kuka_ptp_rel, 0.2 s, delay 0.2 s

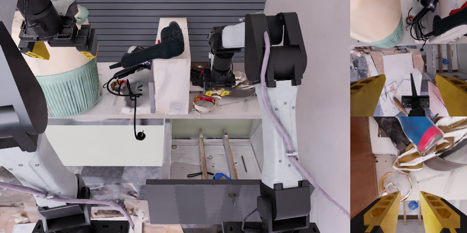R joints 9 126 102 -47 4 9, 497 -139 65, 33 0 -94, 0 -100 0, 35. L joints 13 77 97 -83 7 12, 278 253 307, 47 -1 -88, -1 -100 1, 94. Camera -253 -2 544, 79 1 -62, 1 -100 0

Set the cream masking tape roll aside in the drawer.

R: PTP_REL {A1 -0.11, A2 0.88, A3 -2.54, A4 3.54, A5 -0.10, A6 -0.18}
R: GRIP(23.7)
L: GRIP(94.0)
